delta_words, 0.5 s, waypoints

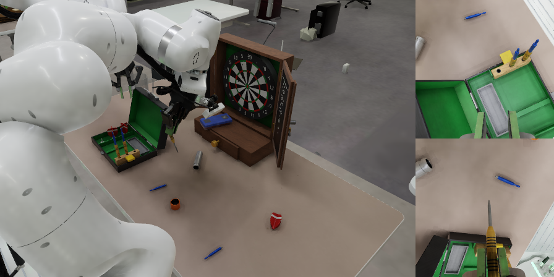R -107 536 800, -31 95 -2, -49 -18 -85, 10. L -267 506 960, 15 85 -51, -96 0 -28, 25. Camera 720, 0 58 82, 100 0 0

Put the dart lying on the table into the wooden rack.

R left 61 up 6 away 30 tipaway 12 ccw 9 tipleft 15 close 9 L left 1 up 1 tipaway 0 close 1
